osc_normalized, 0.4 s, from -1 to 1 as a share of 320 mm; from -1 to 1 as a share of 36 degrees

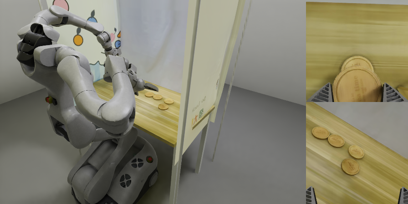R 366 -255 224, 76 4 -65, 35 -87 36, 119. L 620 264 108, 31 0 -95, 1 -100 0, 72. Camera -397 -884 766, 67 52 -53, 61 -79 1

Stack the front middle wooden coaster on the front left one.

[0.000, 0.000, 0.000, 0.000, 0.000, 0.000, -0.98, 0.056, -0.003, -0.052, 0.003, 0.003, 0.002, 0.03]
